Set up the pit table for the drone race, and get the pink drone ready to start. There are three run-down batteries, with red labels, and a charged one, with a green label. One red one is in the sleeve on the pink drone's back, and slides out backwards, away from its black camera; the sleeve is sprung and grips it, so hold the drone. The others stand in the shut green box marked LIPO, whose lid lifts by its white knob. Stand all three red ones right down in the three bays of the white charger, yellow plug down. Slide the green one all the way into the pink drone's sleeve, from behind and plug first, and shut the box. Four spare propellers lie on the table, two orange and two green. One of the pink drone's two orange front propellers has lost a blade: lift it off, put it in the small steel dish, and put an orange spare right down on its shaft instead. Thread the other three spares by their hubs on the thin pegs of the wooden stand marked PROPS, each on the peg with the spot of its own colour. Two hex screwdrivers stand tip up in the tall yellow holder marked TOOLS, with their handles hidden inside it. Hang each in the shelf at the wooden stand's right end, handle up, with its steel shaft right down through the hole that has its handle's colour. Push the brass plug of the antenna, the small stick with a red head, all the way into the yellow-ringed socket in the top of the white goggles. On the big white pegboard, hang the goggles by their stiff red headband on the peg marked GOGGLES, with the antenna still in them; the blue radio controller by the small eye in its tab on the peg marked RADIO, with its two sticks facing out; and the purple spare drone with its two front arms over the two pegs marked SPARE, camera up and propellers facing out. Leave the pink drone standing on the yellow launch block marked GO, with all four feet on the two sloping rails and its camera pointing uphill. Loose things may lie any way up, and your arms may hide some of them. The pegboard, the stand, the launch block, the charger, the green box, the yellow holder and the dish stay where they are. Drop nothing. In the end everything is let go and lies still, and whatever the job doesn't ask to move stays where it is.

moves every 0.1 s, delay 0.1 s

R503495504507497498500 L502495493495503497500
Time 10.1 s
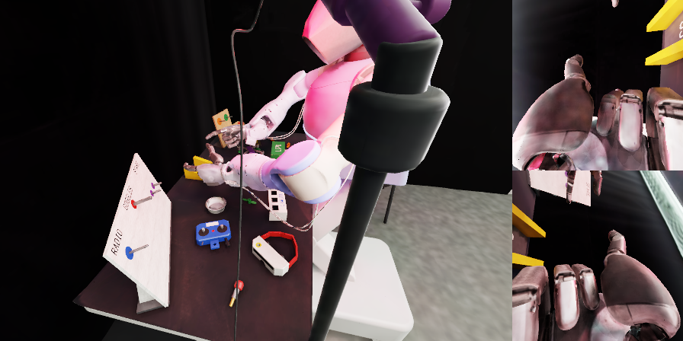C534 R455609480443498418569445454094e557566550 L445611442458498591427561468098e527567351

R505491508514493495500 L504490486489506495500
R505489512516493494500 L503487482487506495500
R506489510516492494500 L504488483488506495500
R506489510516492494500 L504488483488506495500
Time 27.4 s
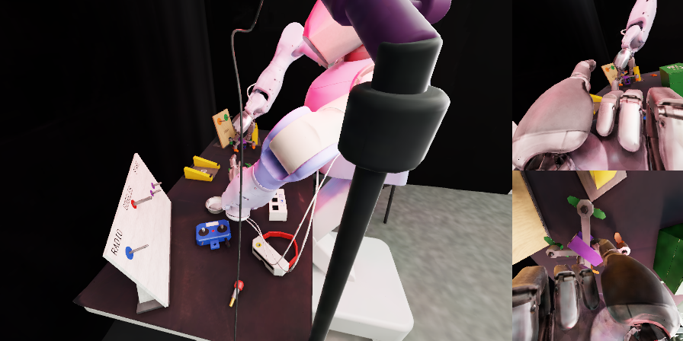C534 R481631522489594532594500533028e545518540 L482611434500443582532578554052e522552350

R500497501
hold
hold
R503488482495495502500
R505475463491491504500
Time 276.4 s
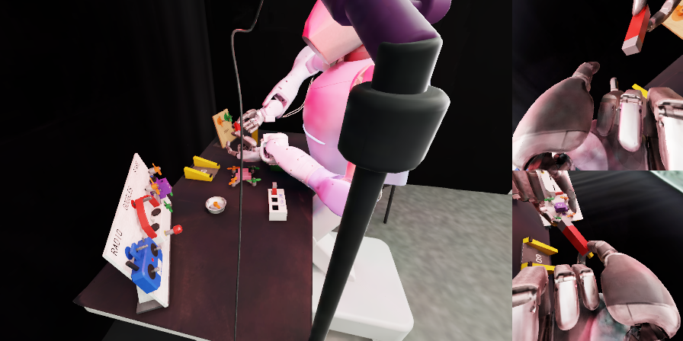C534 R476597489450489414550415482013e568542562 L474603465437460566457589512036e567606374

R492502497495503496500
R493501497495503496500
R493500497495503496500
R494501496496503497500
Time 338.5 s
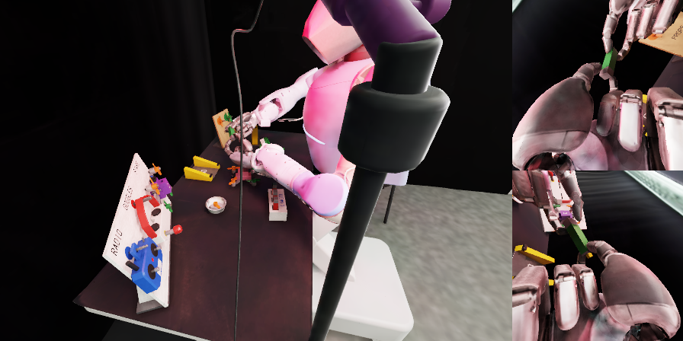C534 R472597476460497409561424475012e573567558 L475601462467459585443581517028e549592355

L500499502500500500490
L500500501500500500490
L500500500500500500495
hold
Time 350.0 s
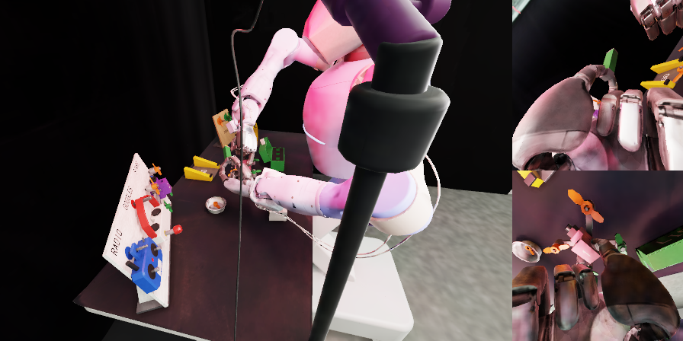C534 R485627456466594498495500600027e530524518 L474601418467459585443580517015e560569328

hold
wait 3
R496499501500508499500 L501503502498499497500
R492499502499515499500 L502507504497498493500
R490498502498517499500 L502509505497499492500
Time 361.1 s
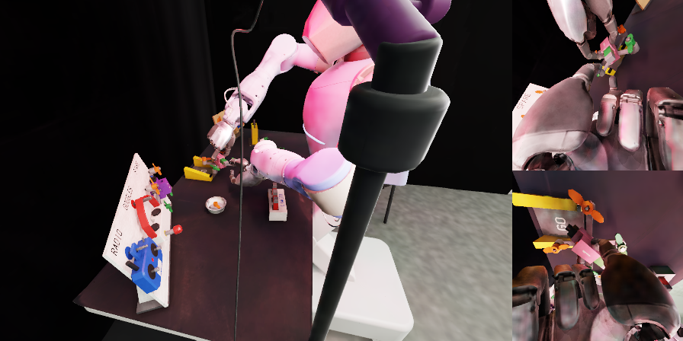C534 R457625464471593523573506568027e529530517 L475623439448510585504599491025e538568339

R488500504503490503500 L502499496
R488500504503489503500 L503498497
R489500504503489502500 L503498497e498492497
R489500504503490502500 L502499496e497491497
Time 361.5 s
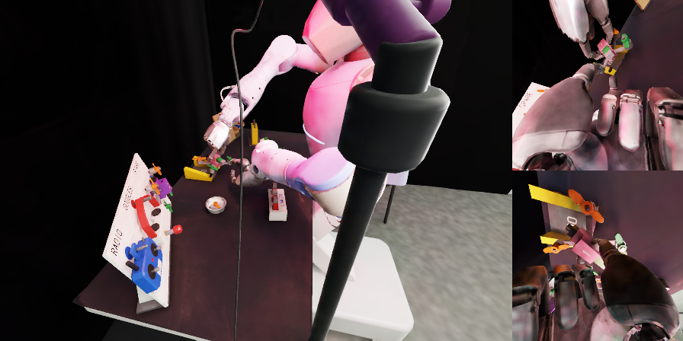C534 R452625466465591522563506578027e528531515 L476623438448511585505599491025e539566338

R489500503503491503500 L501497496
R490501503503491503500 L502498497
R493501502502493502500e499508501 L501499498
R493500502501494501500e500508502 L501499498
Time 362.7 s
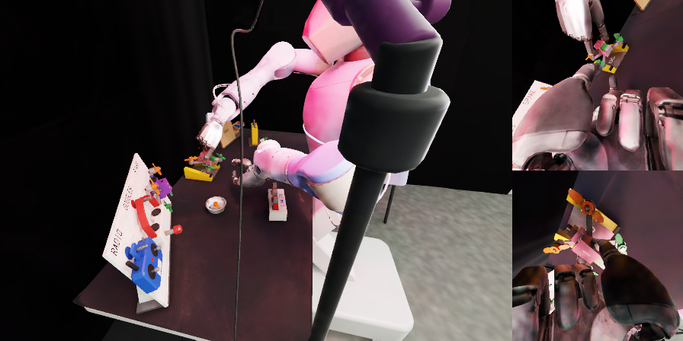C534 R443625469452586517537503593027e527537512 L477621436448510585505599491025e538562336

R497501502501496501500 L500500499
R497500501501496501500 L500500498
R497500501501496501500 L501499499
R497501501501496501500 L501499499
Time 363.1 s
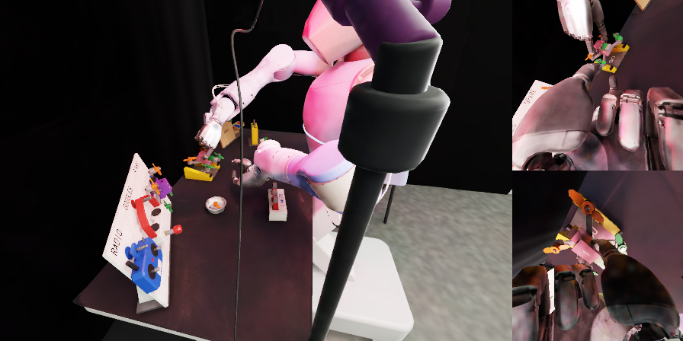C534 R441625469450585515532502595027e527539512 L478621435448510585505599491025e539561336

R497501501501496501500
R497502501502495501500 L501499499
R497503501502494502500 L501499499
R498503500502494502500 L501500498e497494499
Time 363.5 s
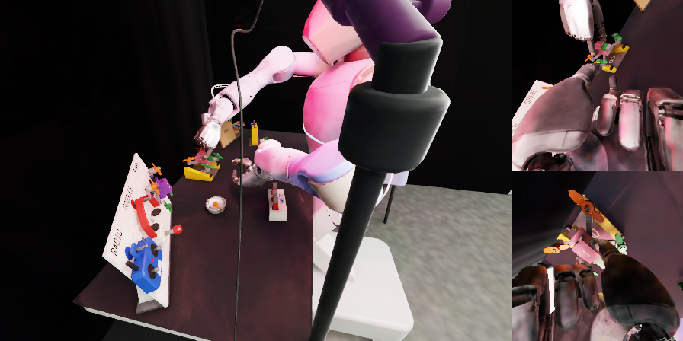C534 R440626470446583513524500597027e526540511 L478621435448510585505599491025e539561336

R498502500502494502500 L501499498e497493499
R499501500501496501500 L500498499
hold
hold
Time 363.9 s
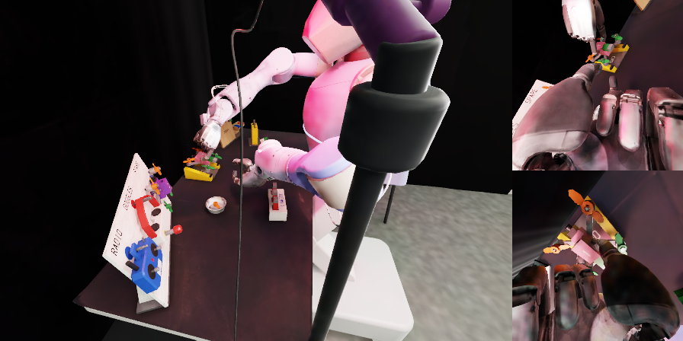C534 R439627470445582512520499598027e526541510 L478620434448510585505599491025e538559335

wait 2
R499502500
R498503500
R498503499501500500500
R498503499
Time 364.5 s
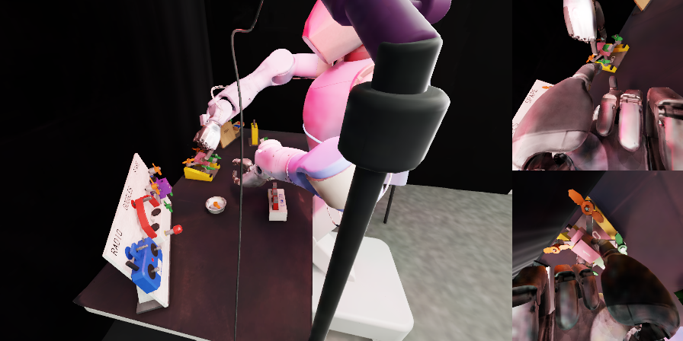C534 R439628470444582512520499598027e526542509 L478620434448510585505599491025e538559335

R499503500
R499503500
R498503500501501500500
R498503500
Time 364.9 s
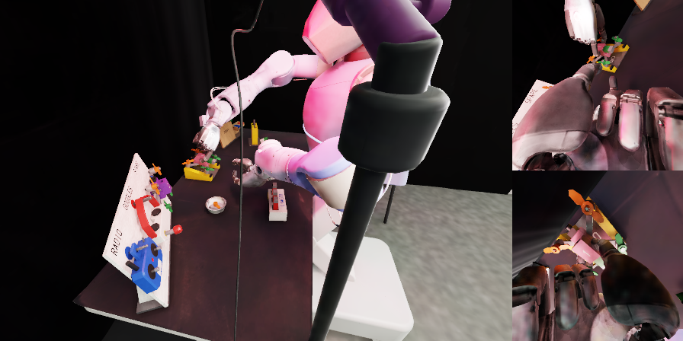C534 R438629470444582513520498598027e526544508 L478620434448510585505599491025e538559335

R499502500
R499502500
R499503500
R500503500
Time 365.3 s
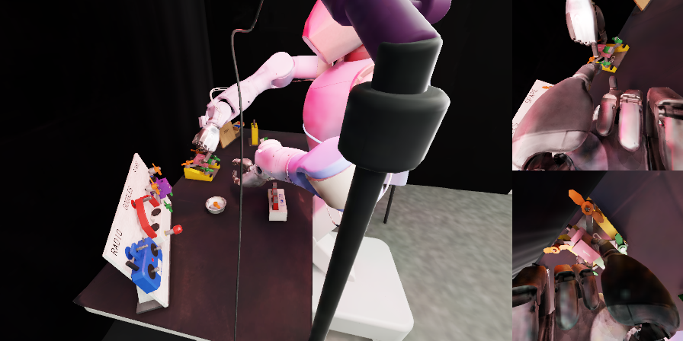C534 R438630470445582514521498598027e526545507 L478620434448510585505599491025e538559335

R500503500
R499502500
R500500500
R500500500
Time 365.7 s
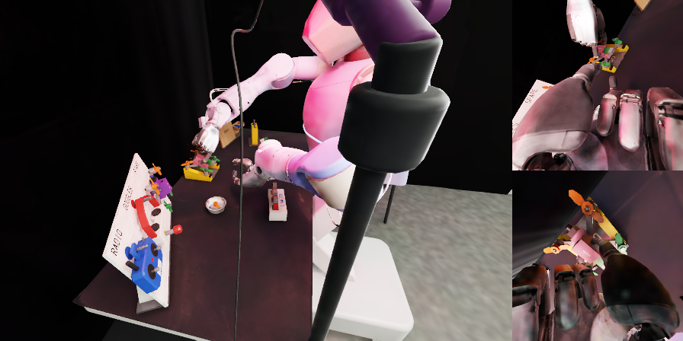C534 R437630469444582513520498598027e526546506 L478620434448510585505599491025e538559335

hold
hold
hold
hold
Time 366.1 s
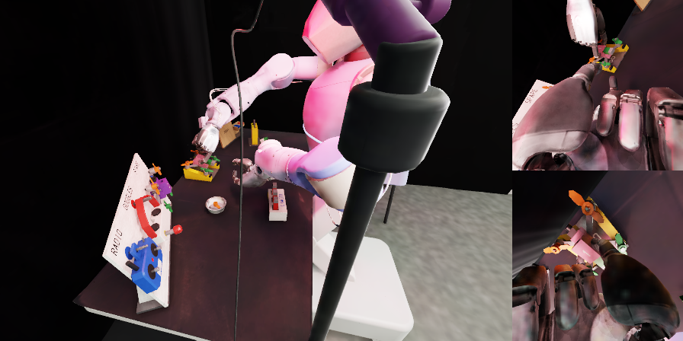C534 R437630470444582513520498598027e526546506 L478620434448510585505599491025e538559335

R500500500500500500514
R500500500500500500508
R500500500500500500514
R500500500500500500512
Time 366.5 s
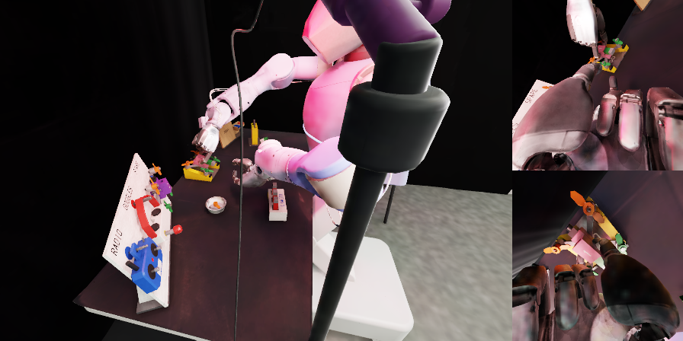C534 R437630470444582513520498598039e526546506 L478620434448510585505599491025e538559335

R500500500500500500507
hold
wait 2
R505488499
R510475498
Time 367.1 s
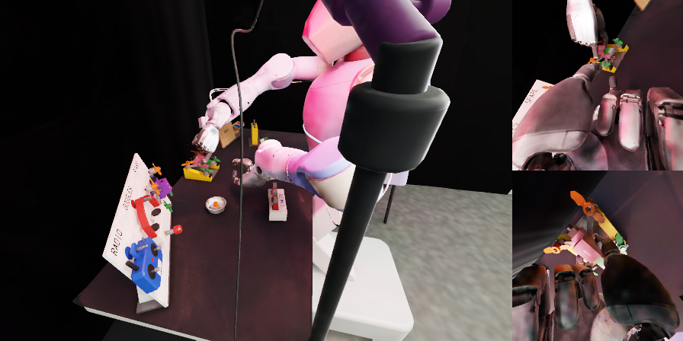C534 R439627469445582513520498598042e526542508 L478620434448510585505599491025e538559335

R510480502
R512491504499500499500
R512495505
R511494504500500499500
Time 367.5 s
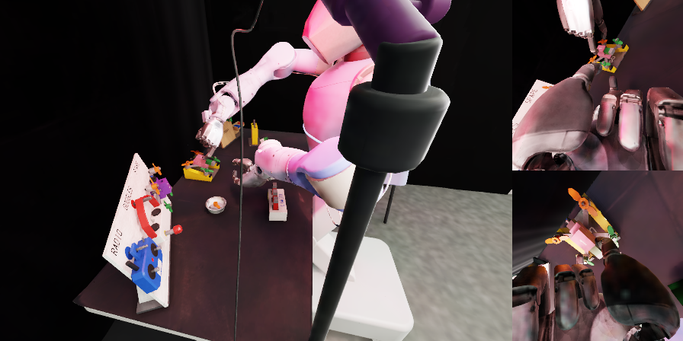C534 R444623470446583513520498598042e527534514 L478620434448510585505599491025e538559335

R512495504500499498500
R510495504
R511497505500500498490
R512499506500500498490
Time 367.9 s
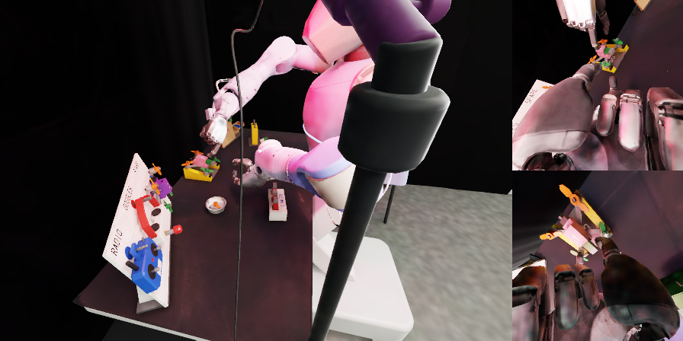C534 R449621471448584512519498598040e529531517 L478620434448510585505599491025e538559335

R513500506499499498500
R512500506
R512499506499499498500e503489503
R512499506e503489502
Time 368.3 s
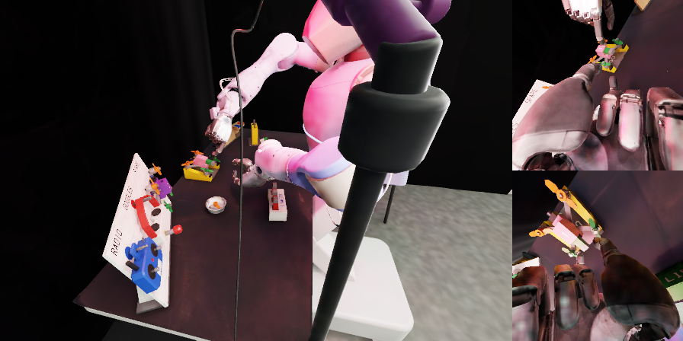C534 R454621474451586511518498598034e530528520 L478620434448510585505599491025e538559335

R512499504500499498500
R510500505
R510499505499500498493
R512499506499500498493
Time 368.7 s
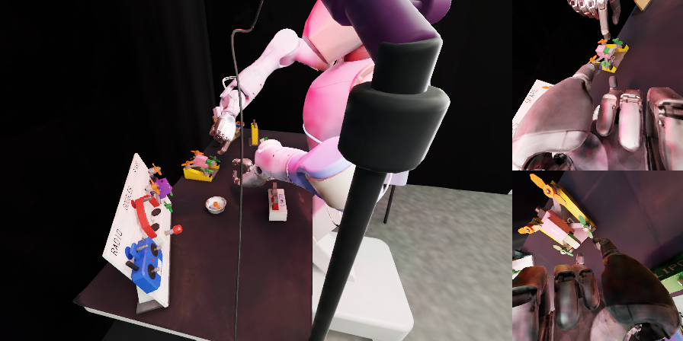C534 R460621476453588510517498598029e532524523 L478620434448510585505599491025e538559335

R513500506499499498500
R512500505499499498500
R512499505
R513499505500499498500
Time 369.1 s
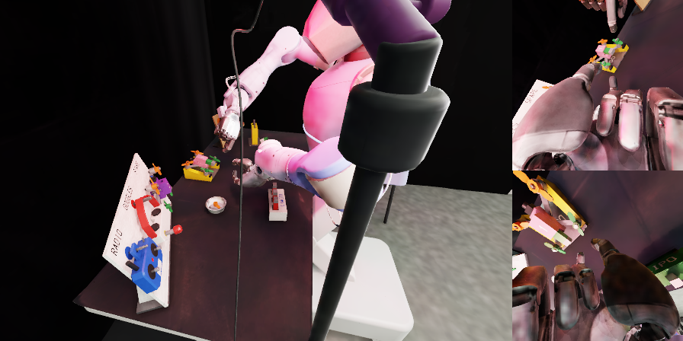C534 R465621479456589509516498599027e534522526 L478620434448510585505599491025e538559335

R513499506500499497500e504492502
R511500505
R510500504499500499494
R512500505499500498494
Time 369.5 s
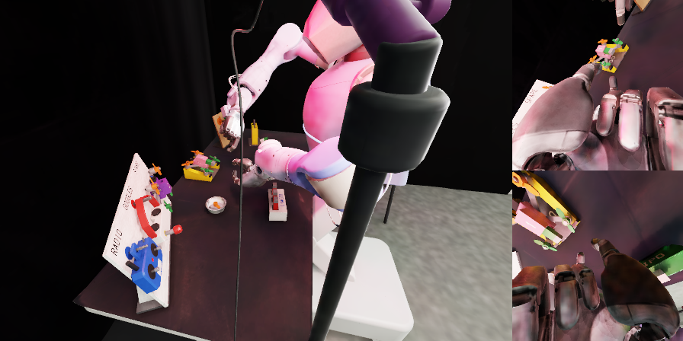C534 R470621481459591508516498599022e536519528 L478620434448510585505599491025e538559335

R512499505499499498500
R512499505499499498500
R513499505499499498500
R513500505500499498500
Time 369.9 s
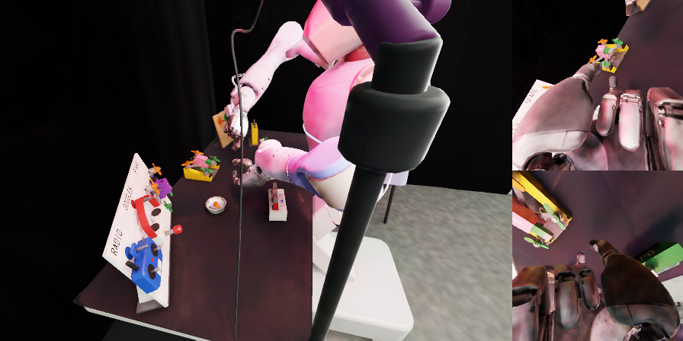C534 R475621483461592507515499599021e538518530 L478620434448510585505599491025e538559335

R513500506500499498500e504493501
R511499505
R510499504499500498493
R512500505499499498493
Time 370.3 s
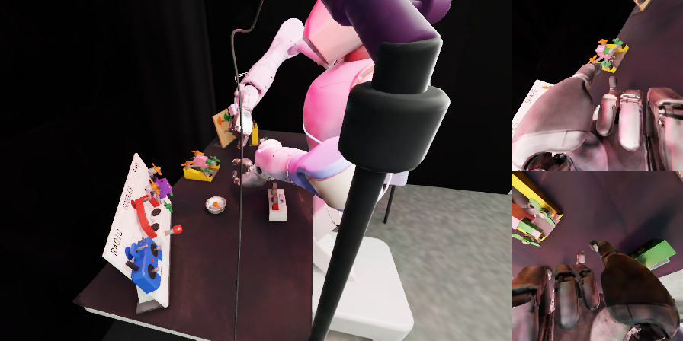C534 R481621485464593506514499599015e540515532 L478620434448510585505599491025e538559335

R513500505499499498500
R512499505499500498500
R513499505499499498500
R513499505499499498500
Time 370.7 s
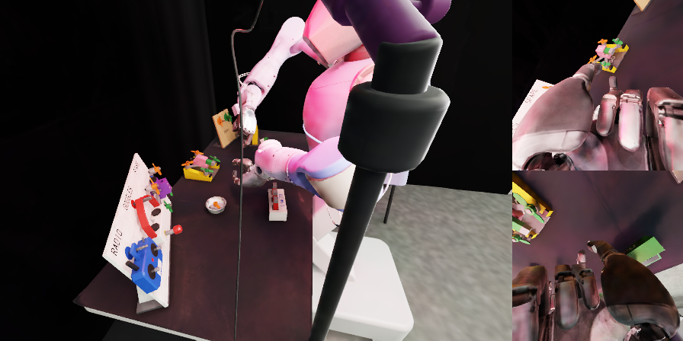C534 R486621487466594505513499599013e542514534 L478620434448510585505599491025e538559335

R512500505500499498500e503493500
R511500504500499498500e502493498
R509499503499500498495
R509499504499500498495
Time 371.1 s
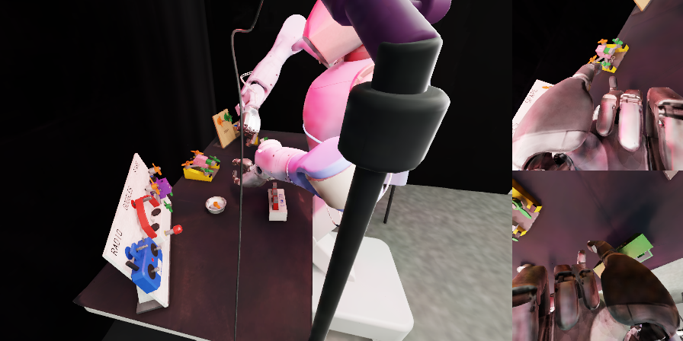C534 R491621490470595505512499599008e544512535 L478620434448510585505599491025e538559335

R509500503
R508500503
R506499503499499499500
R506499503e501495497
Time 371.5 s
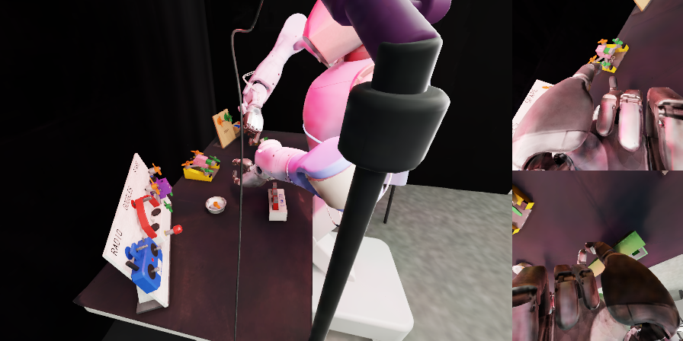C534 R494621491471596504511499599006e545511536 L478620434448510585505599491025e538559335

R506500502e500494496
R505500501500500499500
R504499501
R504499501
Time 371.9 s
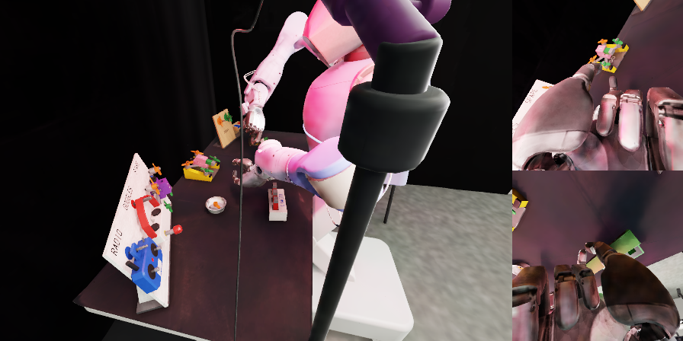C534 R496621492472596504511499599006e546510536 L478620434448510585505599491025e538559335

R504500502499500499500
R503500502
R503500501
R504500501
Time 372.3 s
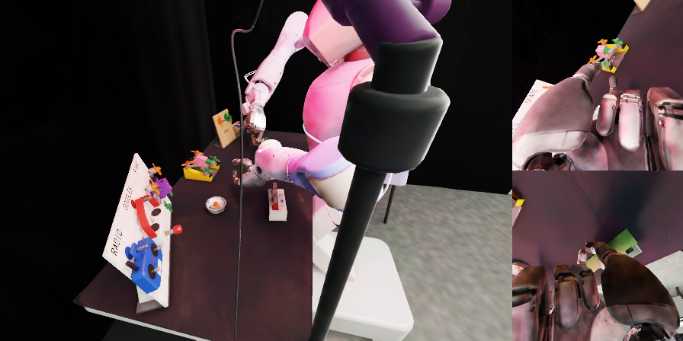C534 R498621493473596503511500599006e546510536 L478620434448510585505599491025e538559335

R504499501500499499500
R503499501
R503500501
R504500501
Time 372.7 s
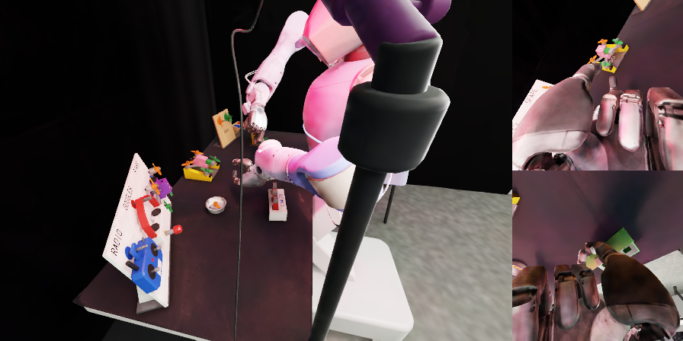C534 R499621493474597503510499599006e547509537 L478620434448510585505599491026e538559335

R504499501
R503499501499500499500
hold
Re498498496
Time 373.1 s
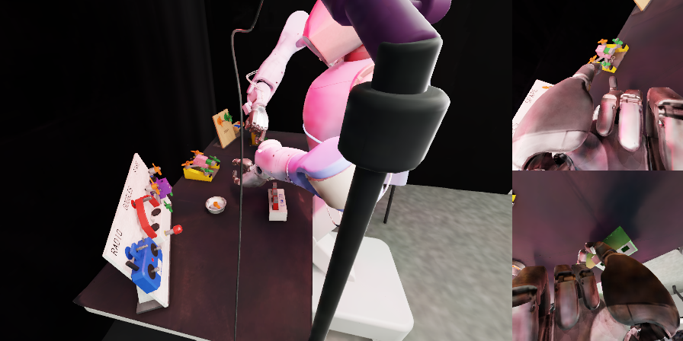C534 R500621493475597503510500599006e547509537 L478620434448510585505599491026e538559335

Re498498496
hold
hold
hold
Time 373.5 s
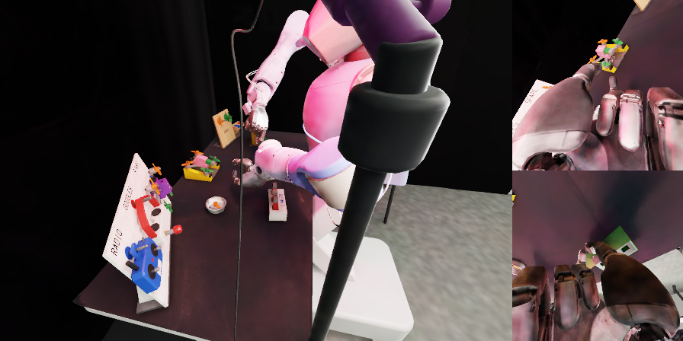C534 R500621493475597502510500599006e547509537 L478620434448510585505599491026e538559335

hold
R501505500
R503510500
R504513499
R504512499
R506503500
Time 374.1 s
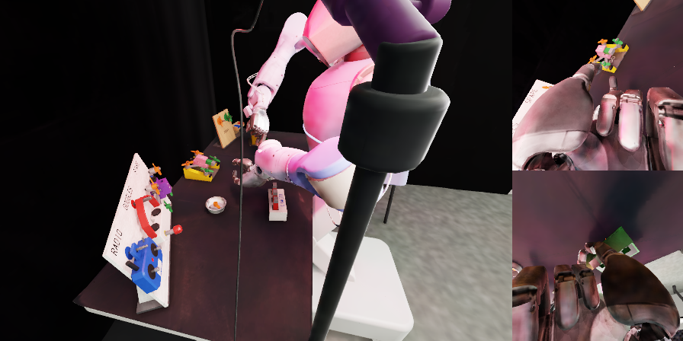C534 R502625493475597502510500600006e546510537 L478620434448510585505599491026e538559335

R508494500500500498500
R509491500
R509491499500500498500
R510492499
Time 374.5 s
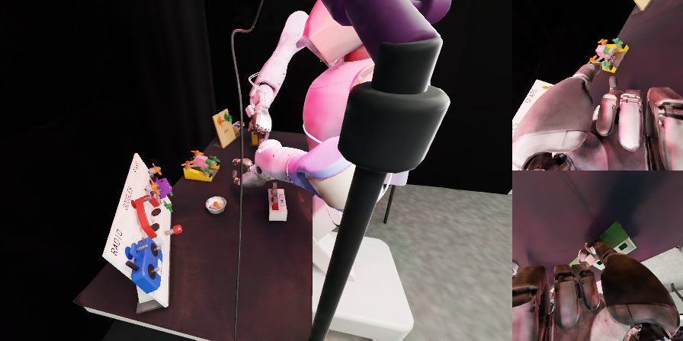C534 R505622493477597502510500600006e548508537 L478620434448510585505599491026e538559335

R510492499500500498500
R511493499500500497500
R512494499
R512495500500500498500
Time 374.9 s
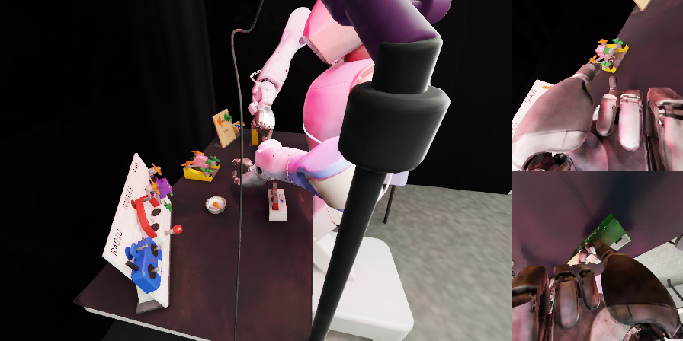C534 R511619492481598501510500600006e551505538 L478620434448510585505599491026e538559335

R512495500500501498500
R513496499500500498500
R512497499500500498500e502493496
R513498499500500497500e502493496
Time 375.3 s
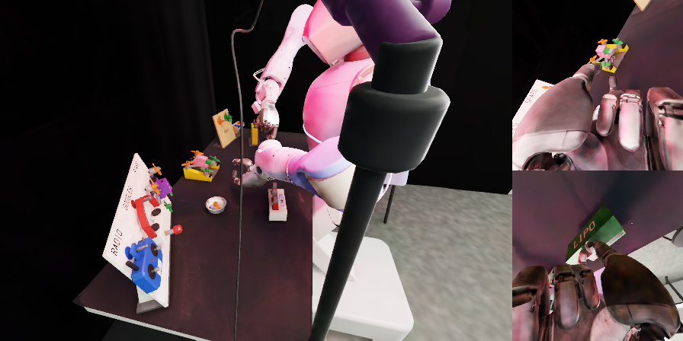C534 R516617492484599501510500600006e553503538 L478620434448510585505599491026e538559335

R513499499
R513500499500500498500
R513500499500501498500
R513501499500500498500
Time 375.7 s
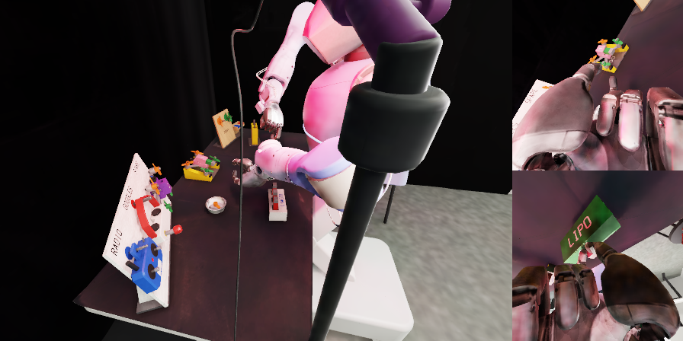C534 R522617491487599501510500600006e554502538 L478620434448510585505599491026e538559335

R513503500500500498500
R513504500500500498500
R512504499500500498500
R512505499500500497500
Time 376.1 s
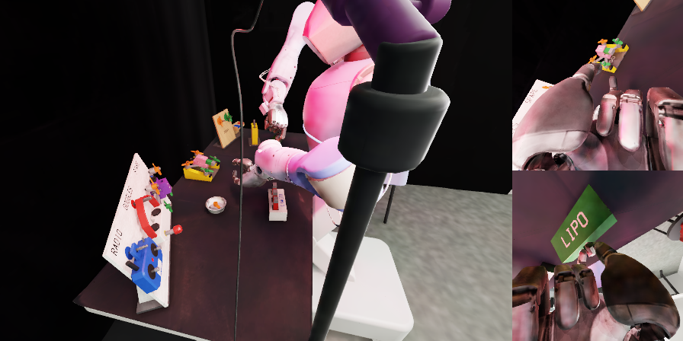C534 R526618490489599500509501600006e555502539 L478620434448510585505599491026e538559335

R512506500
R512506500501501498500
R510506499501501498500
R506505500
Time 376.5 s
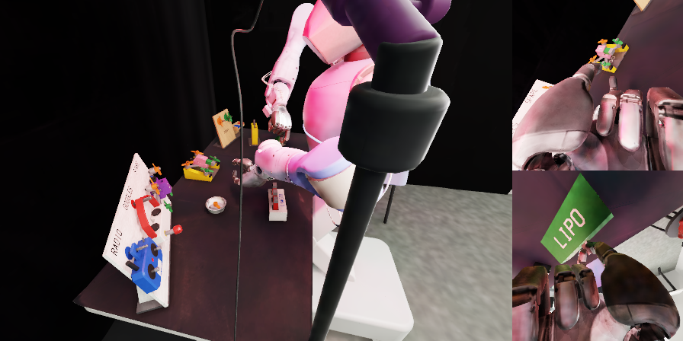C534 R531620490493600501510500599006e554503539 L478620434448510585505599491026e538559335

R506505500500500499500
R507506500500500498500
R507506500
R506506500
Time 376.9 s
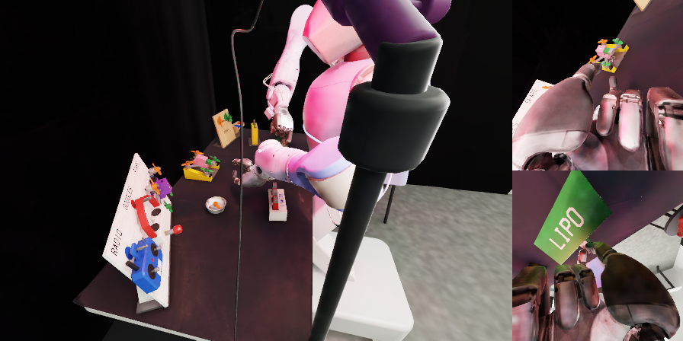C534 R534623490495600500510500600006e553504539 L478620434448510585505599491026e538559335

R505506500500500499500
R504505500e494501495
R504504500500500499500e495500495
R503503500
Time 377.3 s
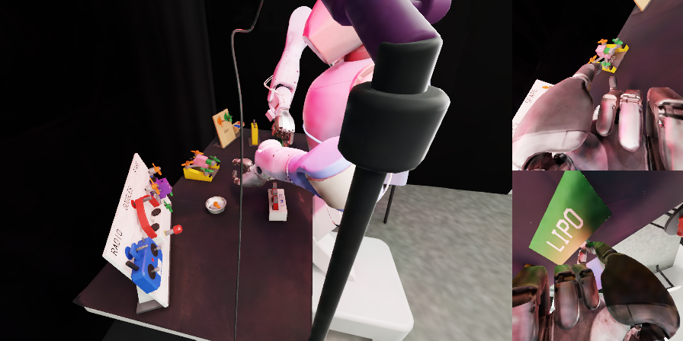C534 R536625490496600500510500600006e552505539 L478620434448510585505599491026e538559335

R502503500
R502503500500500499500
R503503500
R503503500
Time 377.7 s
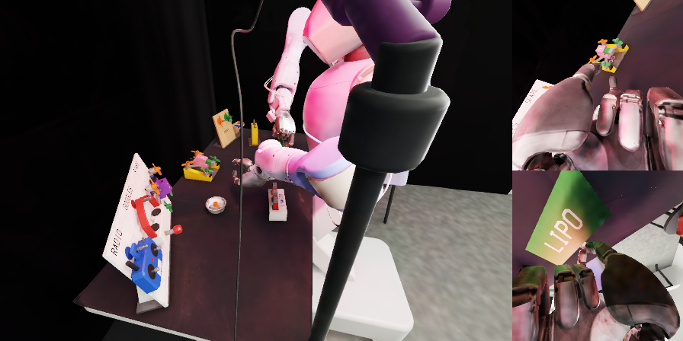C534 R536626490497600500510500600006e551506539 L478620434448510585505599491026e538559335

R502504500500500499500
R502504500
R502502500
R502502500
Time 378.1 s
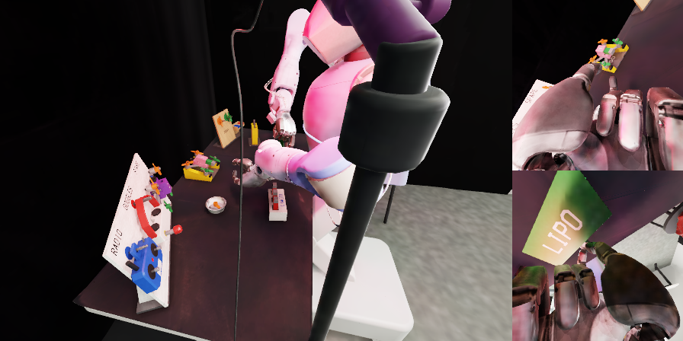C534 R537627489498600500510500600006e550507538 L478620434448510585505599491026e538559335

R503503500500500499500e495500494
R504503500e494500493
R503502500500500498500
R503503500
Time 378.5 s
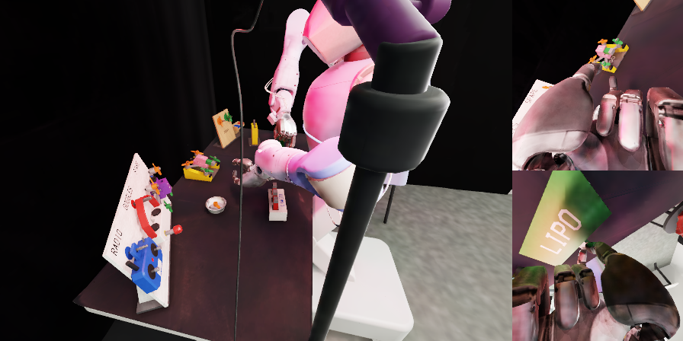C534 R539628489499600500510500600006e549507537 L478620434448510585505599491026e538559335

R503503500
R502501500
hold
hold
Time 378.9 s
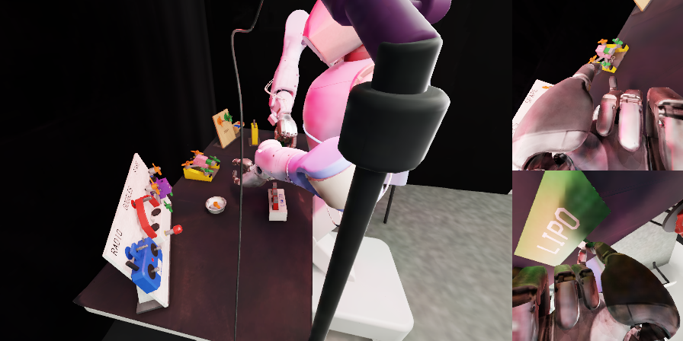C534 R539629489500600500510500600006e548508537 L478620434448510585505599491026e538559335

hold
R500501500
R500502500
R500502500
R499502500
hold
